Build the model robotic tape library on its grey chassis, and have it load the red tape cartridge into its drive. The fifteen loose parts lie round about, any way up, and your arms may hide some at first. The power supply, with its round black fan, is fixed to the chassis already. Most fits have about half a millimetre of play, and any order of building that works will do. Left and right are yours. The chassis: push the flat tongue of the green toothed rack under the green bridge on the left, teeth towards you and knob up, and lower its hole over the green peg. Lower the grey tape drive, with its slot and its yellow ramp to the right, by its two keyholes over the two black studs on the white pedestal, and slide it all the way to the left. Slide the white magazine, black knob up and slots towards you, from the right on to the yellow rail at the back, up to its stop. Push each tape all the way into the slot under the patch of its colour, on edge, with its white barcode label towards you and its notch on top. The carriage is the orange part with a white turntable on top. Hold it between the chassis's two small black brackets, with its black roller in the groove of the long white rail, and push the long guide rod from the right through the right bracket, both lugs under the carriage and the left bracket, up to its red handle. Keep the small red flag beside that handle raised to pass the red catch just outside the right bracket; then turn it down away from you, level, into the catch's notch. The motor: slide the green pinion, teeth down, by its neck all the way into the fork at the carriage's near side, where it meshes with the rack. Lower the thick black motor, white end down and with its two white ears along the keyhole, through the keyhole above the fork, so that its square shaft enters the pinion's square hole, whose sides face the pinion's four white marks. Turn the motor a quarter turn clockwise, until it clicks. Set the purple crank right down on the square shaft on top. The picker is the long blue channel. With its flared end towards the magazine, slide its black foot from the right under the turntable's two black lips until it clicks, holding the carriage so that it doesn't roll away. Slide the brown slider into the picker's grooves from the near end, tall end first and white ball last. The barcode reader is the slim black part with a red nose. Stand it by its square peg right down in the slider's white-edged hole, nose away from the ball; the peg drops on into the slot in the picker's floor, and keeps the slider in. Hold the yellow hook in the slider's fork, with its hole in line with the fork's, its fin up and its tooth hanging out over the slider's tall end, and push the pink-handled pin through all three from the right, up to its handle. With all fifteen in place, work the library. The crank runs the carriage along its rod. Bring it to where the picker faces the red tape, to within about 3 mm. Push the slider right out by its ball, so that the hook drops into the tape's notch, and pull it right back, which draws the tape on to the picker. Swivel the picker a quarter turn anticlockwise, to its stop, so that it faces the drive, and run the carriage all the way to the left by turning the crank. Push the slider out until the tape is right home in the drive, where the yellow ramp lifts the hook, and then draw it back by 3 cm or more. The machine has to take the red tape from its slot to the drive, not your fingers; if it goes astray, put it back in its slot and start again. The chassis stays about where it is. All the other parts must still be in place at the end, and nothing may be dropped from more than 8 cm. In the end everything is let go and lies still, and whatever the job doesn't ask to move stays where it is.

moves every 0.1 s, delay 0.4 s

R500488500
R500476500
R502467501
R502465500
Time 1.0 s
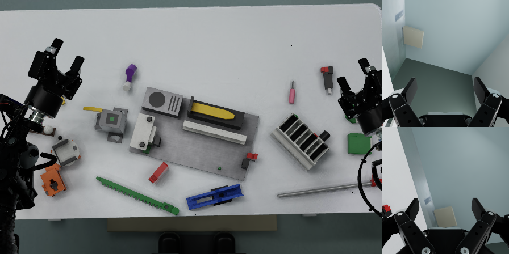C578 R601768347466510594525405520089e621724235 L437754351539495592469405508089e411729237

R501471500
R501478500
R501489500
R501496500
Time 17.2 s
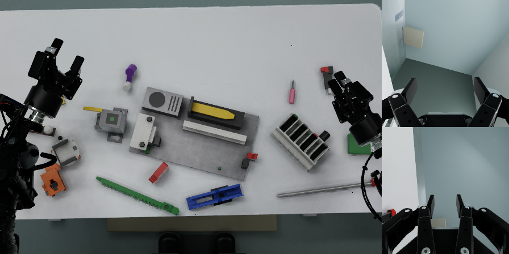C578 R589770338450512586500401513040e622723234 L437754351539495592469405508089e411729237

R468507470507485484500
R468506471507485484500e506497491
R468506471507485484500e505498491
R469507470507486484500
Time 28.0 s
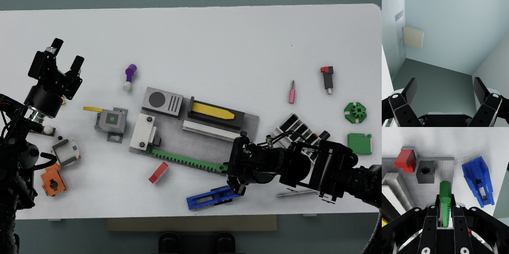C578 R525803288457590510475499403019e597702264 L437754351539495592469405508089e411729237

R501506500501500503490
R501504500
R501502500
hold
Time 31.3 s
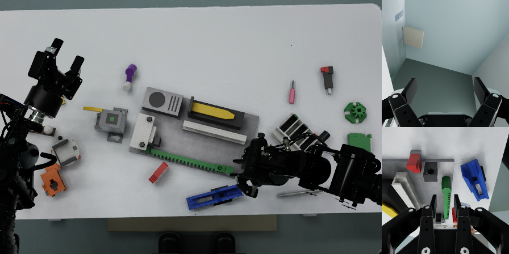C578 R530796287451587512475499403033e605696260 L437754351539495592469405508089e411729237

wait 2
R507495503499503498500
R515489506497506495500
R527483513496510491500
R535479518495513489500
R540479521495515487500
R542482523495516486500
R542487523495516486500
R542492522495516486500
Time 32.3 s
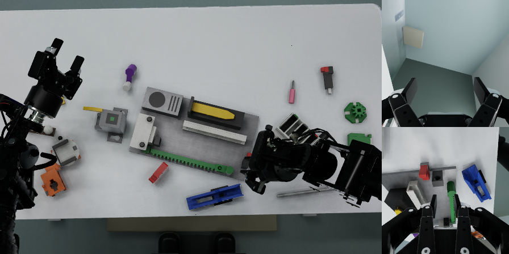C578 R541791290464593510462495408033e606691259 L437754351539495592469405508089e411729237

R537497519495514487500
R532500517495512489500
R524506513496509492500e479495510
R519511511498507493500e478496510
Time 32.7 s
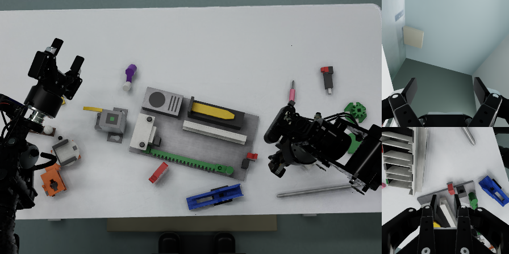C578 R560786299486599507440497420033e605685259 L437754351539495592469405508089e411729237

R510512508500503495500
R501515504
R500511500
R501505499e495499502
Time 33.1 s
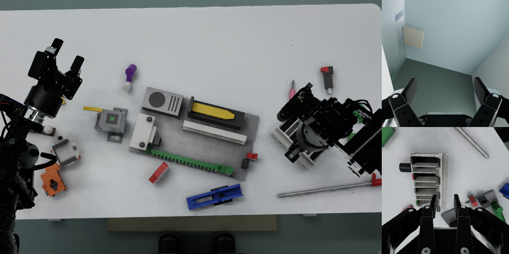C578 R572789303500600501428501430033e600685262 L437754351539495592469405508089e411729237

Re495497501
R499499502
R498499502
hold
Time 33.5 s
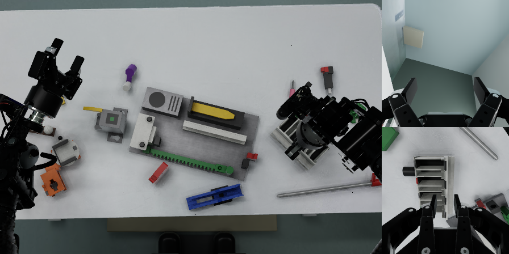C578 R573793304501600501428501431033e597686263 L437754351539495592469405508089e411729237

hold
hold
hold
R500508500
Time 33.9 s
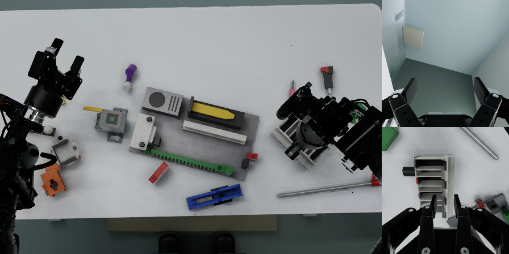C578 R572793304501600501428502431033e596686264 L437754351539495592469405508089e411729237

R500515500
R501517498
R501514499
R501511499e491503504
R501507499e490499503
R500504501
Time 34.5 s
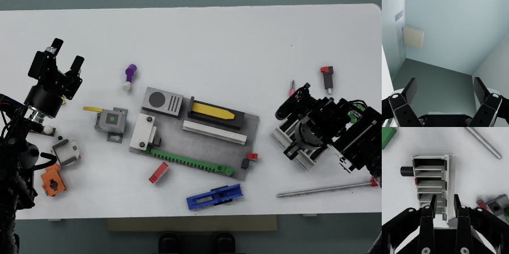C578 R572797305501600502428502431033e595688264 L437754351539495592469405508089e411729237

R498505502
R499508499
R500509498
R500506499
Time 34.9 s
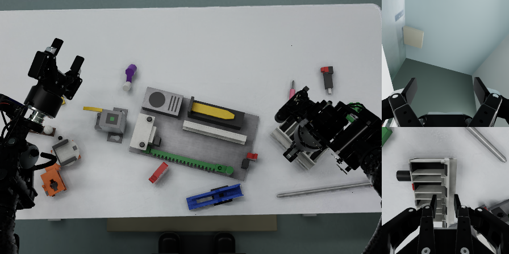C578 R573800305501600502428502430033e593689265 L437754351539495592469405508089e411729237

R500503499500500500468
R500501500500500500468
R500501500499500500481
R500501499499500500487
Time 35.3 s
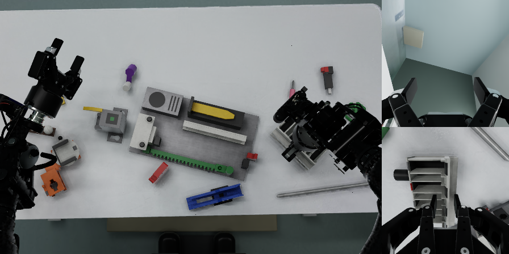C578 R572802304501600501428502430033e592691266 L437754351539495592469405508089e411729237

R501501499500500500487
R501501499500500500487
hold
hold
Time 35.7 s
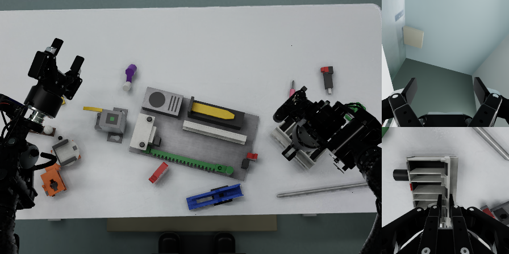C578 R572802305501600501428502430014e592691266 L437754351539495592469405508089e411729237

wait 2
R500490499
R500480499
R499468503
R498462505
R498475504
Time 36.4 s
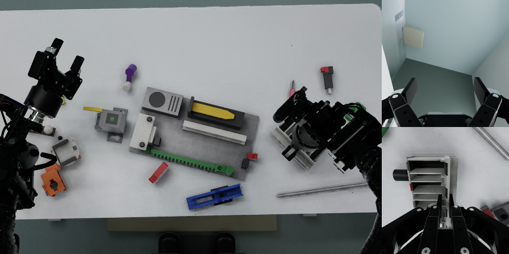C578 R573802304502600500428502430014e592689265 L437754351539495592469405508089e411729237

R498490504e497490499
R499497502e495495500
R498496503
R497497503
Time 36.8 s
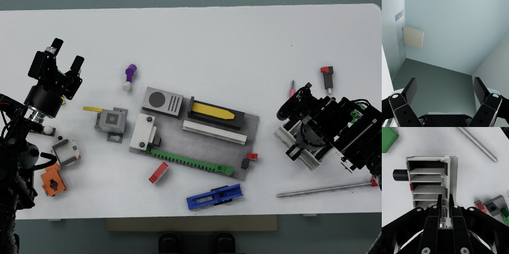C578 R573791304502600501428502430014e593683264 L437754351539495592469405508089e411729237

R497497503
R499498502
R499499502
hold
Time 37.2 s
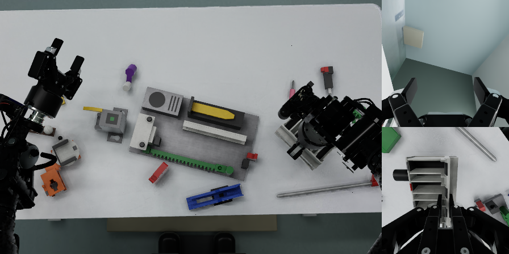C578 R573791304501600501428501430014e593681264 L437754351539495592469405508089e411729237

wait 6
R500500501500507500490
R499500502500513500490
R500502503500521500490
R501503503500528500490
R502503503500530499490e490499503
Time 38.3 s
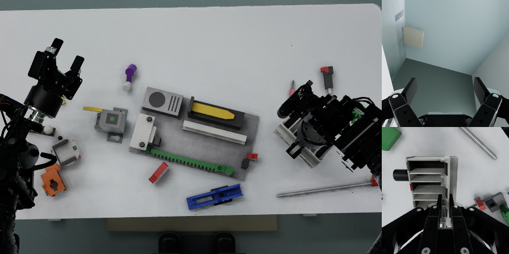C578 R572790305501600501425502433014e593682264 L437754351539495592469405508089e411729237

R501502503499529499490e487497504
R500500506500524498490
R500501505501521499490
R501510502500513499490
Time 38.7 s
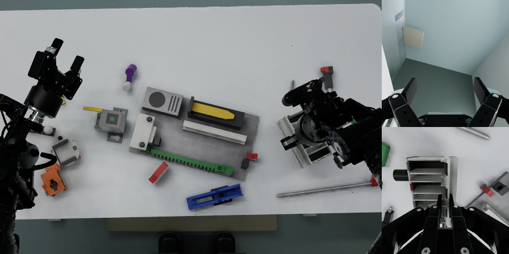C578 R573791306500600500406501467014e592682264 L437754351539495592469405508089e411729237

R501518501500506499490
R501521498
R501520497
R501512498
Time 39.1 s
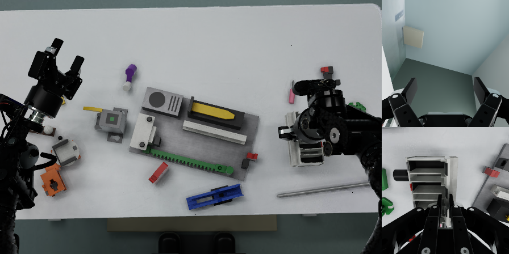C578 R573792309502600501400502497014e589683266 L437754351539495592469405508089e411729237

R501505498
hold
hold
R501501498
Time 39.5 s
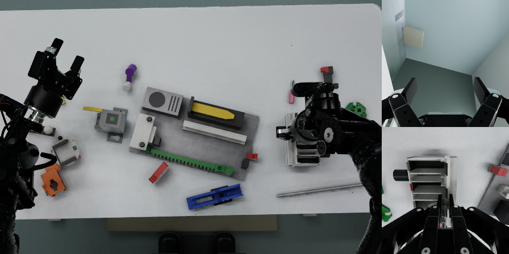C578 R573799308502600501400502499014e587687267 L437754351539495592469405508089e411729237

R501501498
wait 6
R500503500
R500506500
R499505500
R499505501
R499506501
R499506501
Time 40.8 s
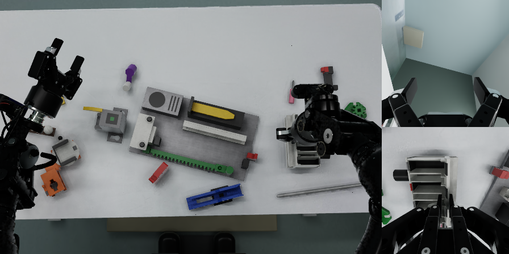C578 R574800308503600500400503499014e587689267 L437754351539495592469405508089e411729237

R499503501
hold
hold
hold
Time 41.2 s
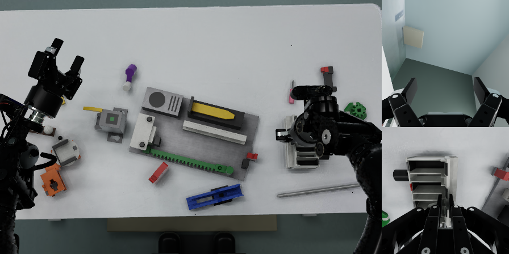C578 R574802308503600500400503499014e587690267 L437754351539495592469405508089e411729237

R499500501500500500514
R499500500500500500514
R499500500499500500511
hold
hold
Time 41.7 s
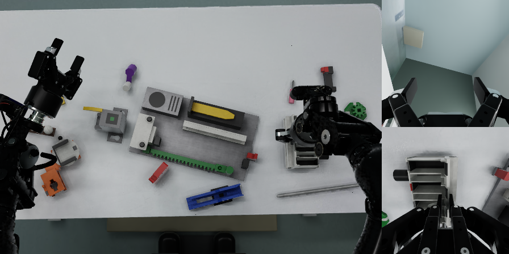C578 R574803308503600500400503499015e587691267 L437754351539495592469405508089e411729237

hold
hold
R500489499
R500477499
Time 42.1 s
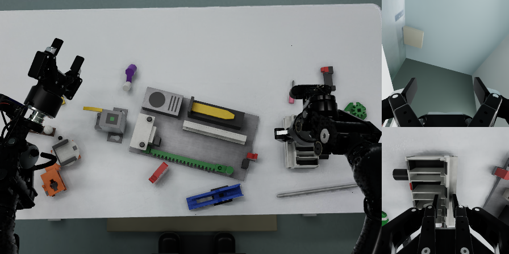C578 R574803308503600500400503499026e587690267 L437754351539495592469405508089e411729237

R501471502
R501471503
R501482502
R502493502
R502499500
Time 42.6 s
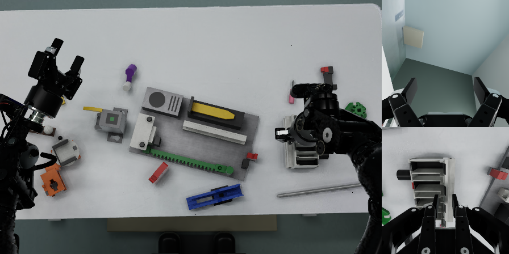C578 R573796308502600499400502499026e587687267 L437754351539495592469405508089e411729237

hold
hold
R503492499502496500516
R505485498504492499516
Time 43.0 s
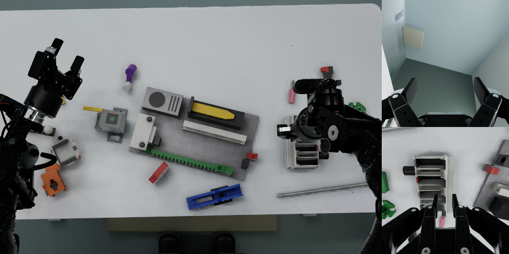C578 R573792308502600500400502499026e589682265 L437754351539495592469405508089e411729237

R508477497506486499510
R510473496508481498500
R511474495509478498500
R512477493510475498500
R513483492510475498500
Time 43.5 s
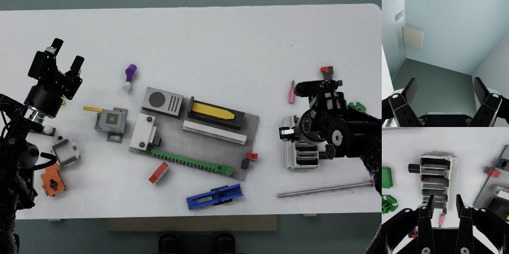C578 R575786307504600505401505486042e592677262 L437754351539495592469405508089e411729237

R513488492510475498500
R513495492510474498500
R513500491510474498500
R513507489510474498500
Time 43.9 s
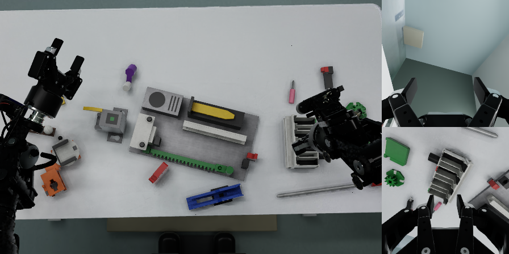C578 R579777305504598521413514452042e601669254 L437754351539495592469405508089e411729237

R513511490510474498500
R513518489508476498500
R513523489508477497500
R513527489508478497500
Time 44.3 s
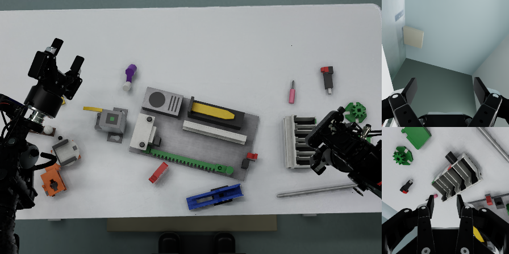C578 R584777302497593537440528425042e610667247 L437754351539495592469405508089e411729237

R513529488507479498500
R513529491506483498500
R512528492504486497500
R508526493503488498500
